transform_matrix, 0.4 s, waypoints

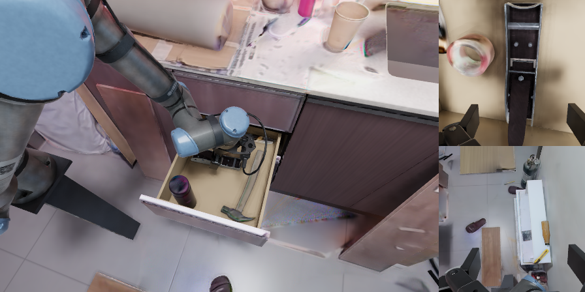R 264 -330 1011, 47 -1 -88, -1 -100 0, 88. L 437 580 121, -27 15 -95, 6 -98 -17, 87. Camera 610 197 898, -19 46 -87, 95 30 -5
right matrix: 0.885 -0.010 0.466 0.264 -0.008 -1.000 -0.006 -0.330 0.466 0.001 -0.885 1.011; gripper: 0.088
left matrix: 0.962 0.062 -0.266 0.437 0.106 -0.983 0.152 0.580 -0.252 -0.175 -0.952 0.121; gripper: 0.087

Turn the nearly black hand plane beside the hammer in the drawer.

left matrix: 0.959 0.061 -0.275 0.434 0.106 -0.983 0.150 0.581 -0.261 -0.173 -0.950 0.108; gripper: 0.072
